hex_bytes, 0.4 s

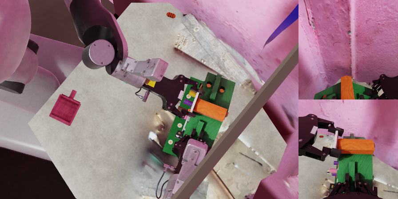R 116 1127 111, 32 50 81, 93 -1 -36, 12. L 105 1082 186, 87 34 -36, -39 0 -92, 52. Camera 1343, 0 98 18, 100 0 0

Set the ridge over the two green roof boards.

8008107FA7EF7FF804FFF80280680F7FE7FF808D8F
